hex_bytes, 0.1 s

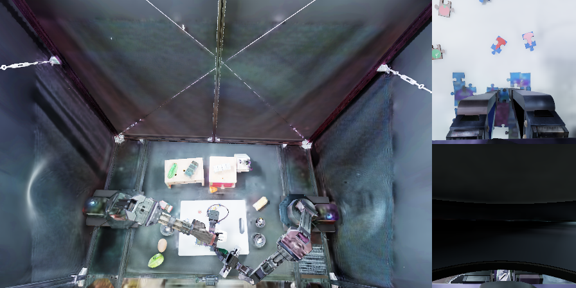R 43 1232 16, -77 34 54, -57 1 -82, 0. L 16 1226 86, 2 99 15, 99 0 -13, 10. Camera 1252, 3 90 44, 100 -4 0

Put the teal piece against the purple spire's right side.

800800800800800800FFF7F97FE801800800800EA4
